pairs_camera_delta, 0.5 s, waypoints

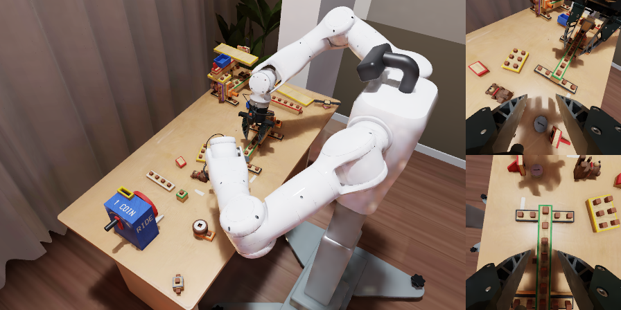R 80 -62 1407, -13 83 54, -88 -34 32, 48. L -14 36 1280, 5 14 99, 99 -10 -3, 48. Camera 1036, 0 -70 -71

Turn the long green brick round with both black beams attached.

R: position x=+27 y=-34 z=+37 rotation rx=-1.0 ry=+0.3 rz=+0.2 grip=+1 | L: position x=+0 y=+0 z=+0 rotation rx=+0.0 ry=-0.1 rz=+0.0 grip=+1
